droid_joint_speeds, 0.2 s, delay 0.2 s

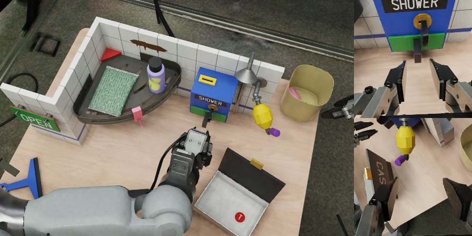R joints 62 61 -128 77 105 -21 -53, 537 -123 264, -3 56 -83, 81 -47 -35, 59. L joints 42 -41 36 -125 -66 8 -68, 454 142 127, 82 1 -58, 1 -100 0, 29. Camera 83 78 994, 41 14 -90, 32 -95 0

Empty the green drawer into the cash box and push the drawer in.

[0.00, 0.00, 0.00, 0.00, 0.00, 0.00, 0.00, 0.40, -0.05, -0.07, -0.01, 0.18, 0.00, -0.02, 0.11, 0.72]
